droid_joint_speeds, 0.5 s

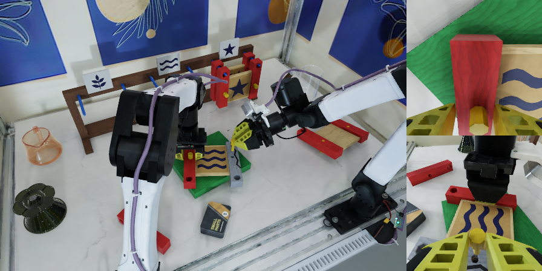R joints 21 85 34 14 -52 -31, 271 -58 119, 17 91 -37, 98 -18 1, 14. L joints -36 118 95 -66 1 -13, 318 66 59, 0 -2 -100, -39 -92 2, 32. Camera -200 257 693, 65 -29 -70, -41 -91 0

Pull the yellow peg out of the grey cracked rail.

[0.27, -0.22, 0.18, -0.48, 0.47, -0.52, 0.91, 0.00, 0.00, 0.00, 0.00, 0.00, 0.00, 0.72]
